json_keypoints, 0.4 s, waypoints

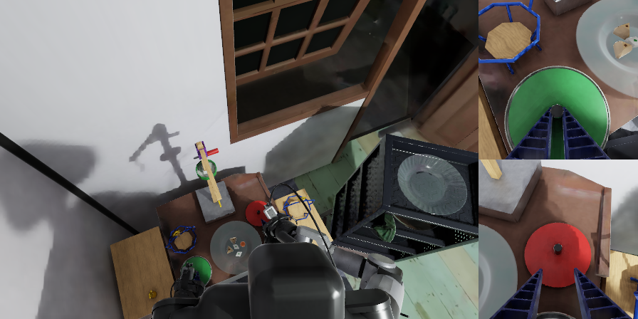R 400 -58 75, 60 41 -69, 57 -82 1, 41. L 180 258 59, 69 -12 -71, -17 -99 0, 15. Camera 48 59 1342, 46 -1 -89, -4 -100 -1
{"right": {"points": [328.3, -107.0, 157.6, 382.2, -32.9, 74.3, 417.4, -83.0, 75.0]}, "left": {"points": [96.9, 272.3, 144.0, 176.9, 240.7, 58.5, 182.9, 275.0, 58.5]}}

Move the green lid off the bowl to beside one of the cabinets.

{"right": {"points": [328.5, -107.1, 157.6, 382.1, -32.7, 74.3, 417.6, -83.1, 74.9]}, "left": {"points": [99.4, 272.1, 153.6, 181.0, 247.5, 68.4, 184.4, 267.2, 68.4]}}
